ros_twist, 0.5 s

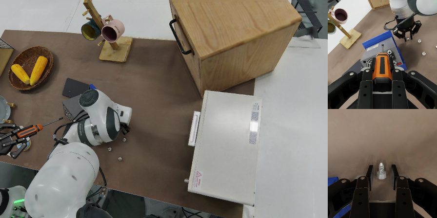R 453 -168 12, 0 0 -100, -69 -73 0, 31. L 324 66 279, 69 -50 -53, -71 -61 -36, 25. Camera 254 -572 924, 31 24 -92, 20 -96 -18

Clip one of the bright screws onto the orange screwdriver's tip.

right_twist: {linear: {x: 0.001, y: 0.000, z: 0.007}, angular: {x: -0.01, y: -0.01, z: 0.01}}
right_gripper: {position: 0.000}
left_twist: {linear: {x: 0.000, y: 0.000, z: 0.000}, angular: {x: 0.00, y: 0.00, z: 0.00}}
left_gripper: {position: 0.000}
